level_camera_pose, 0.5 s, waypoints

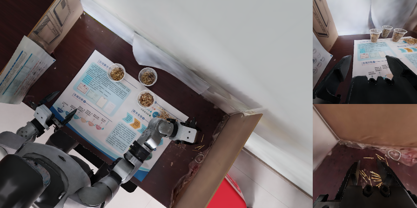R 135 1167 -28, 80 57 -20, -26 3 -97, 39. L -324 1111 93, 68 30 66, 70 1 -72, 81. Camera 1187, -1 100 8, 100 1 0
R534792243580557480474503403039 L419778273568530566570501428081

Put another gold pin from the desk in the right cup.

R537793242581555477471503404040
